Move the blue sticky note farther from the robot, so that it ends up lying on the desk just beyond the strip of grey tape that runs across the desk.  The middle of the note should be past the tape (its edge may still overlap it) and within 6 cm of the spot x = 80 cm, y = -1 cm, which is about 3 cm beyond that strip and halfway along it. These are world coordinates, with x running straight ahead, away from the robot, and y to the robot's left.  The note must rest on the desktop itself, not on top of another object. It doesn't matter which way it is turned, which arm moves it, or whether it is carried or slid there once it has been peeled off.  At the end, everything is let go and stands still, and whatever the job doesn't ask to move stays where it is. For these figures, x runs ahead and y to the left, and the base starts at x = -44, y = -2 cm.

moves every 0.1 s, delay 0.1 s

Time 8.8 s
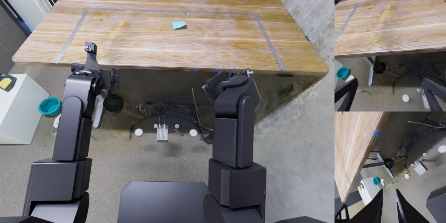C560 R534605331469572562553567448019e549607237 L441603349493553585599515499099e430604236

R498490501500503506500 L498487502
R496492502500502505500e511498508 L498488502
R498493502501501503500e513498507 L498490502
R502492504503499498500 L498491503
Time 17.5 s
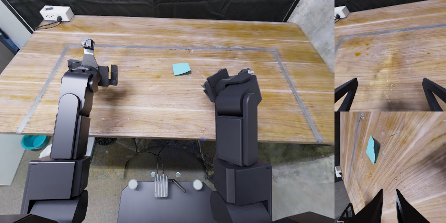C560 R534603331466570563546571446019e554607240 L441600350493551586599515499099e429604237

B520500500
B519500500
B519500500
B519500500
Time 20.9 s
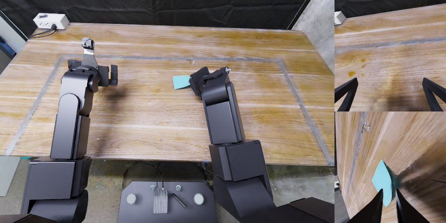C560 R526617347467570563547570446019e556604249 L441600350493551586599515499099e429604237

R494506502
R494504501
R494502500e504498503
R495501500e504498503
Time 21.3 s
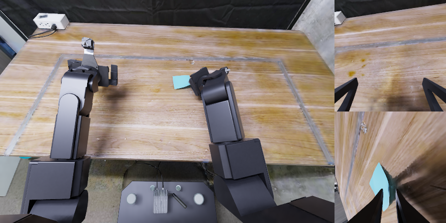C560 R525618348467571563547570446019e557604250 L441600350493551586599515499099e429604237

hold
hold
hold
hold
R499500500500500499480
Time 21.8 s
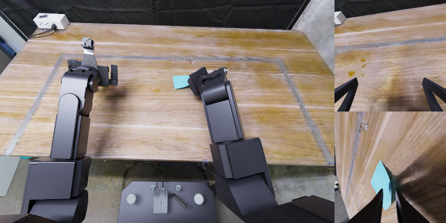C560 R525618348466570562547570446019e557604251 L441600350493551586599515499099e429604237

R499500500500500499480
R499500500500500500493
hold
hold
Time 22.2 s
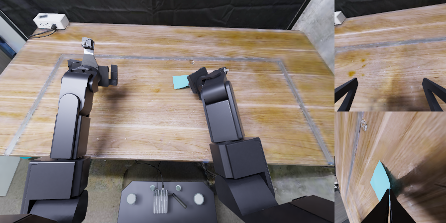C560 R525618348466571562547570446001e558604251 L441600350493551586599515499099e429604237

hold
R499493500
R499486500
R497473509
R495463518
R496469517504499500499e507489524
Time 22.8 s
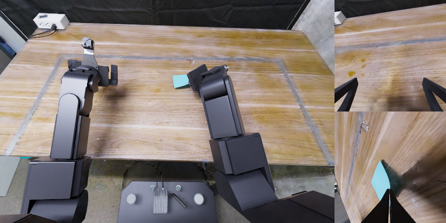C560 R524614349467573560547568444001e558602254 L441600350493551586599515499099e429604237

R500485508e507494510
R502501497
R503503495
R501503495
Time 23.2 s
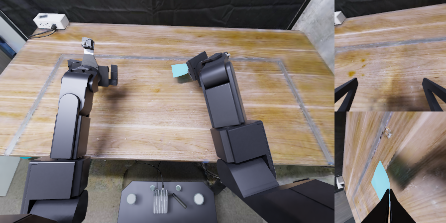C560 R523607354467570563548570447001e559599261 L441600350493551586599515499099e429604237

R501502496
R502500498
R502499499
hold
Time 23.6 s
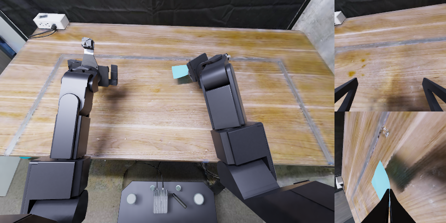C560 R523608353467570563547570447001e559600260 L441600350493551586599515499099e429604237

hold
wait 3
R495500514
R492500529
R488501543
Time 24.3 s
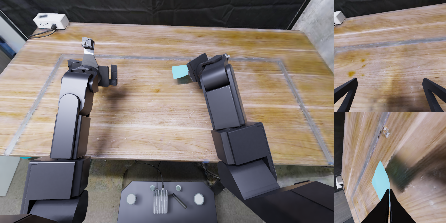C560 R524610356468571562548569446001e558598263 L441600350493551586599515499099e429604237

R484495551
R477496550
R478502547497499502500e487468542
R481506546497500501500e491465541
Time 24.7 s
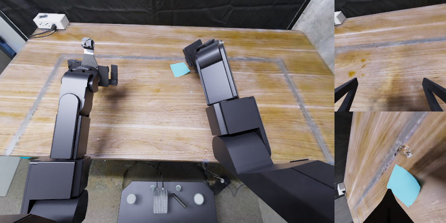C560 R519608376466569564547571447000e555589276 L441600350493551586599515499099e429604237

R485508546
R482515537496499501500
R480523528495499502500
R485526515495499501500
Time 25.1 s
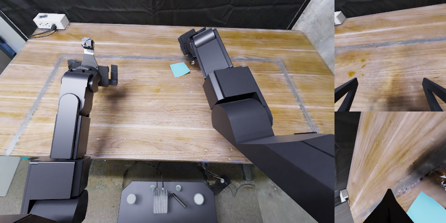C560 R517611393468569565547572448000e553578289 L441600350493551586599515499099e429604237

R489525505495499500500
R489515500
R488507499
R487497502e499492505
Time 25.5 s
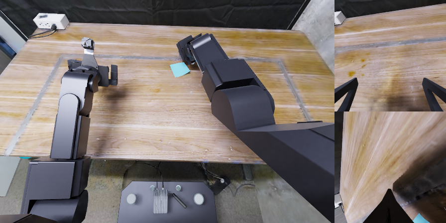C560 R517620394468572562547569445000e552573292 L441600350493551586599515499099e429604237

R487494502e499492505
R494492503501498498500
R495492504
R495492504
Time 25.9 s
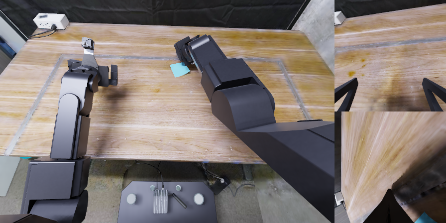C560 R514621394466571562546570445000e552572293 L441600350493551586599515499099e429604237

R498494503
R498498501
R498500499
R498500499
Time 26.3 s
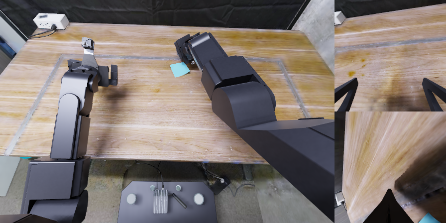C560 R515619395467571562546570445000e552571294 L441600350493551586599515499099e429604237

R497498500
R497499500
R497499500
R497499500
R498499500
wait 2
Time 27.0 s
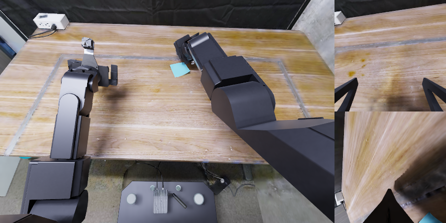C560 R514619394466571562547570445000e552572293 L441600350493551586599515499099e429604237

hold
R506483489501497500520
R513467479501494500520
R519463478506494501515
R534478477505496499500
R534489477504497499500
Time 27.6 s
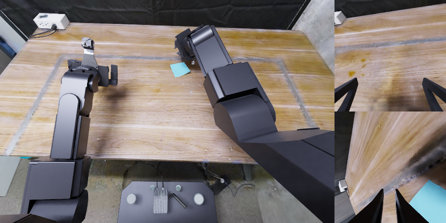C560 R514608386459571558551570450018e556578288 L441600350493551586599515499099e429604237

R528495473503497499500
R524498469502496499500
R525499470502496499500e533515476
R527502472502497498500e533513477
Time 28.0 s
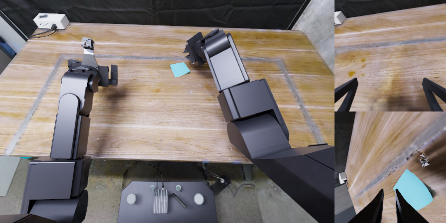C560 R523606375456570557554571455018e567586280 L441600350493551586599515499099e429604237

R523501475502496499500
R518502476501497500500
R515503479500497500500
R513502483
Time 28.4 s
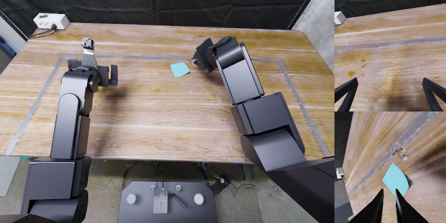C560 R528606368454569556557571459018e575589274 L441600350493551586599515499099e429604237

R513503486500498500500
R510503486
R511505487499498500500
R510505487500497500500
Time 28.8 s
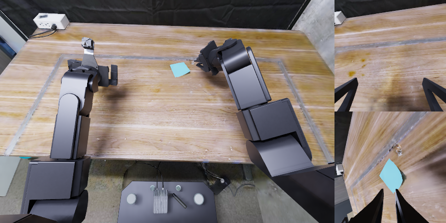C560 R530605364452569555558572461018e578590271 L441600350493551586599515499099e429604237

R511504488
R511505487499498500500
R508504489
R508504493
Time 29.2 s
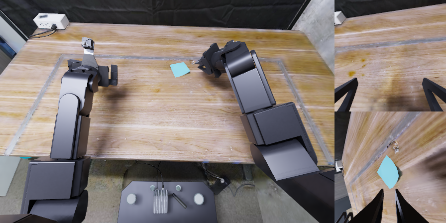C560 R532605362451568554559572463018e581591269 L441600350493551586599515499099e429604237

R506504493
R505505493
R505505493
R506505494
R505504496
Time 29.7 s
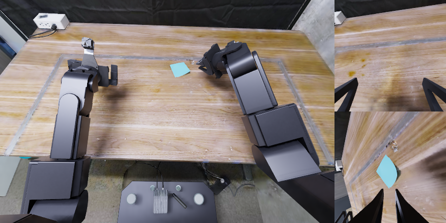C560 R533606361450568553559572463018e582591268 L441600350493551586599515499099e429604237

R503500498
hold
hold
hold
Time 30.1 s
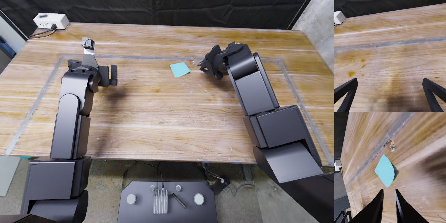C560 R533606360450569553559572463018e583591267 L441600350493551586599515499099e429604237

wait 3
R495513504
R490523507
R488532505496501500500
R486528502496500501500
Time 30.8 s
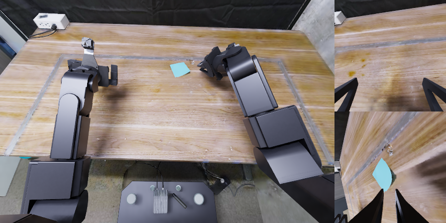C560 R534611362452568555560571464018e582591267 L441600350493551586599515499099e429604237

R482517505498499502500
R485513506
R486509507
R486505508
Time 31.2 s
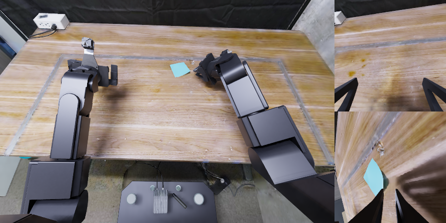C560 R531618363452569553560571462018e579592267 L441600350493551586599515499099e429604237

R486502508
R488498508
R487499507
R487501507
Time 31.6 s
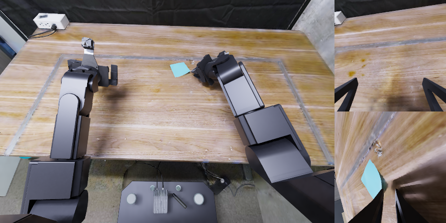C560 R530620365452570553560571462018e578592268 L441600350493551586599515499099e429604237

R485502508
R486503506
R488502504
R490502502
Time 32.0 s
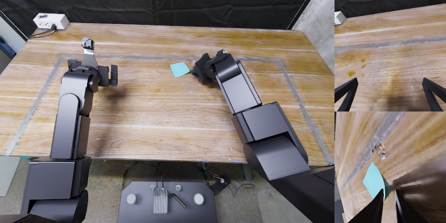C560 R529620367451569554560571463018e576591270 L441600350493551586599515499099e429604237

R490502501
R490502501
R490502502
R491502501
R492502500
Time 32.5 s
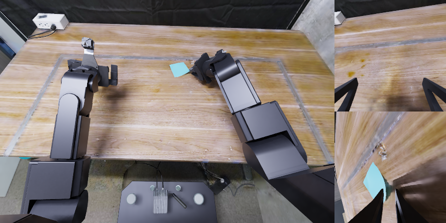C560 R528620367451569554560571463018e576591270 L441600350493551586599515499099e429604237

R493502500
R494502500
R495502499
R496502499
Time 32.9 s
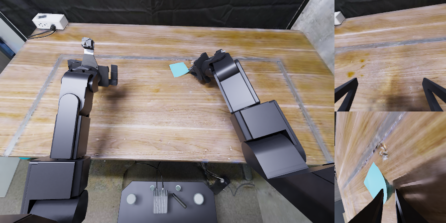C560 R527620367451569553559571463018e575591271 L441600350493551586599515499099e429604237

R497501500
R498500500
R498501499
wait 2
R499498500
R499497499
R499497500
R499497500
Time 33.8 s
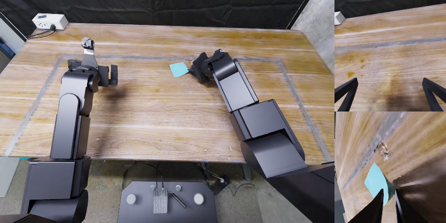C560 R526620368451569553559571462018e575591271 L441600350493551586599515499099e429604237

R499497500
R500497500
R500497500
R500497501
R500497501
R500497500
R499497500
R500497501
R500498500
R500498500
R500498501
R501498501
R502498501
R503499501
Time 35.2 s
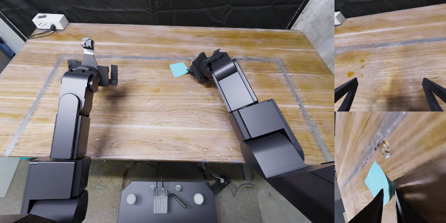C560 R526620367451569553559571462018e574591271 L441600350493551586599515499099e429604237

R503498501
R500497502
R497497503
R494498502
R494499501
R496499501
R500499502
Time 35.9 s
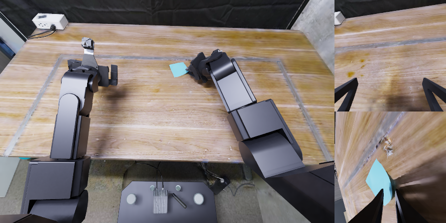C560 R524620367450569552559571462018e573591271 L441600350493551586599515499099e429604237

R500499502
R500498502
R500499502
hold
hold
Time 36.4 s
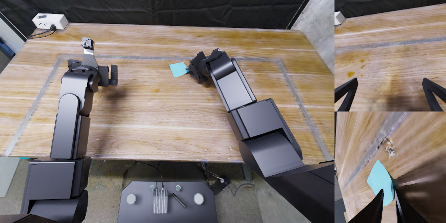C560 R524619368450569553559571462018e573591272 L441600350493551586599515499099e429604237

hold
hold
hold
hold
R500499500500500500482
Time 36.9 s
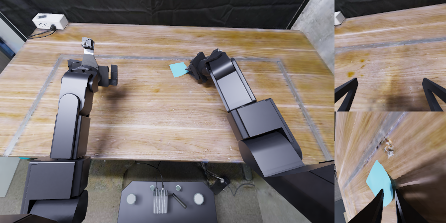C560 R524620368450569552559571462018e573591272 L441600350493551586599515499099e429604237

R500499500500500500482
R500499500500500500493
hold
hold
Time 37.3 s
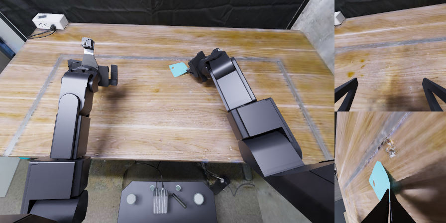C560 R524619368450569553559571463001e573591272 L441600350493551586599515499099e429604237

hold
R500494499
R500487499
R497475509
R493464519
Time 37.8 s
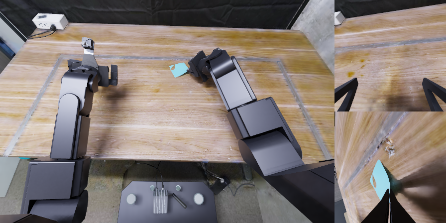C560 R524618367451571551559570460000e573590273 L441600350493551586599515499099e429604237

R494468518503500500500
R495484509
hold
R501505497
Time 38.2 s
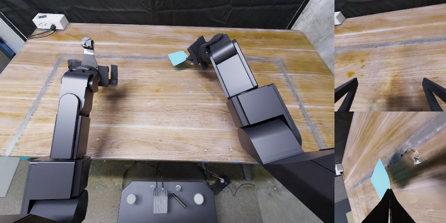C560 R522607373451569554559571463000e572586279 L441600350493551586599515499099e429604237

R501505497
R501505497
R501505497
R501504497
hold
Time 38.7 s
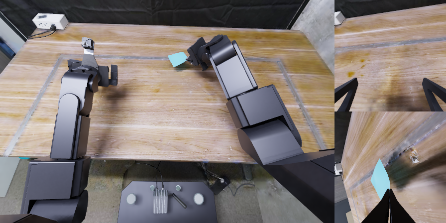C560 R522608373451569553559571462000e572586278 L441600350493551586599515499099e429604237

hold
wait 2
R497499510500504500500
R493499519501507500500
R485498526500508501500
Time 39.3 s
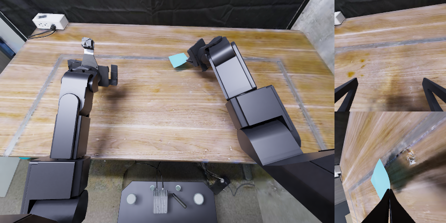C560 R522611373454570554559570460000e570586279 L441600350493551586599515499099e429604237

R482490534501509502500
R484489537501509502500
R486496533500509501500
R488508527499509501500
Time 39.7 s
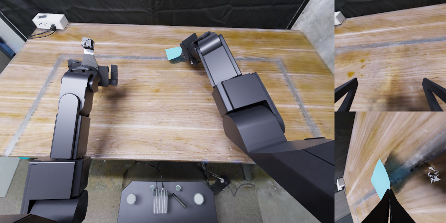C560 R517611387463569562552571453000e560580286 L441600350493551586599515499099e429604237

R488514522499508502500
R490515513498505502500
R493513507498501502500
R496505505e502489508
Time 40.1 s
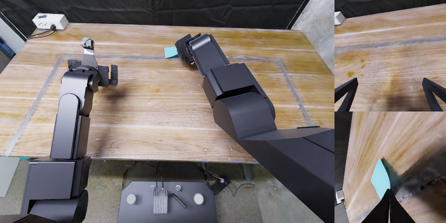C560 R515617392467569564549571449000e554576290 L441600350493551586599515499099e429604237

R498500504e504490508
R502498504
R503497503
R504497503
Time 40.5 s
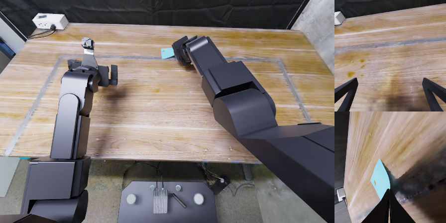C560 R511618393464568564547572450000e554574292 L441600350493551586599515499099e429604237

R504497503
R504497503
R504497503
R504497503
R504497503
R504497502
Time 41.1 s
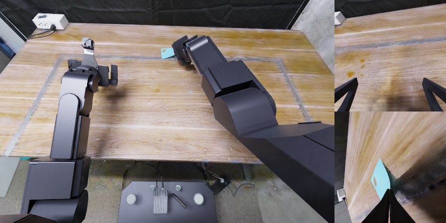C560 R511618393464568564547572449000e554574292 L441600350493551586599515499099e429604237

R503498502
R502498502
R501498501
hold
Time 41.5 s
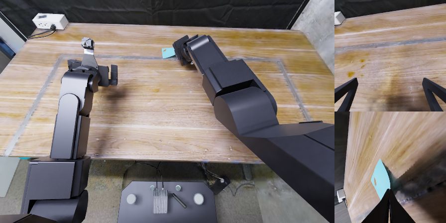C560 R512618393465568564547572449000e554573292 L441600350493551586599515499099e429604237

R499498500
hold
R499498500
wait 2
R499499500500500500522
R499499500500500500522
R499499500500500500516
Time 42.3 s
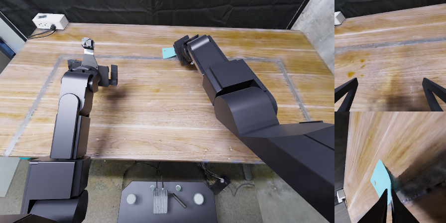C560 R513618393465568564547572449012e554573292 L441600350493551586599515499099e429604237

hold
hold
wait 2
R502497494
R506496487
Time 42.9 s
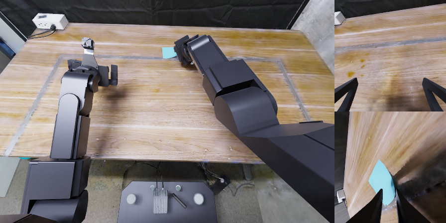C560 R513618393465569564547571448020e555574291 L441600350493551586599515499099e429604237

R512484479
R518480470
R520462470503500499539
R518447472505500499539
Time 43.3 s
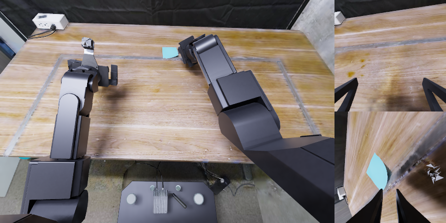C560 R518613383465571561546570445027e559581286 L441600350493551586599515499099e429604237

R509460486507499500525
R502483496505499500506
R501505496e504500498
R501508496
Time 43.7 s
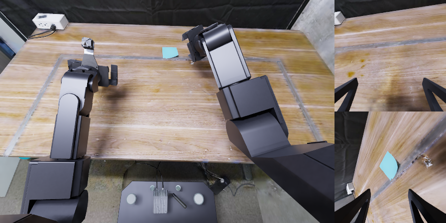C560 R520599379465567565546573450058e564584283 L441600350493551586599515499099e429604237

R503507497
R504505498
R504505498
R503504499
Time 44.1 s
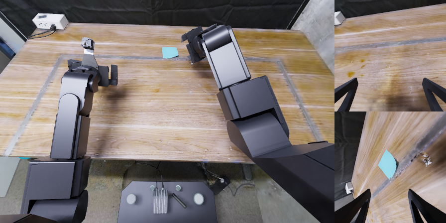C560 R520600378464568565546573449058e565584282 L441600350493551586599515499099e429604237

R502503500
R500501500
hold
hold
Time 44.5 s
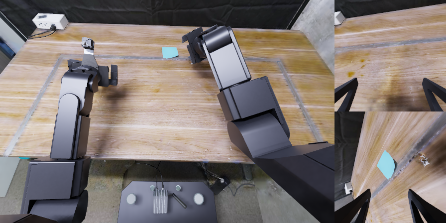C560 R521601378465568564546572449058e565584282 L441600350493551586599515499099e429604237

hold
hold
hold
hold
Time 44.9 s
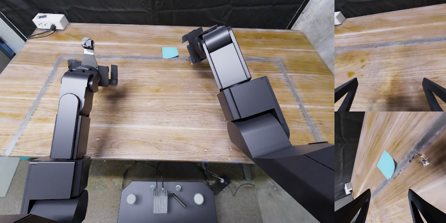C560 R521601378465568564546572449058e565584282 L441600350493551586599515499099e429604237

hold
hold
hold
hold
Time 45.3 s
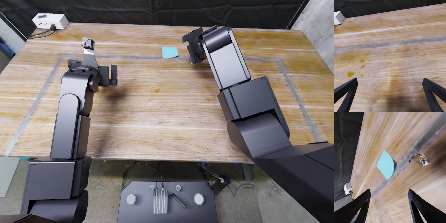C560 R521601378465568564546572449058e565584282 L441600350493551586599515499099e429604237

hold
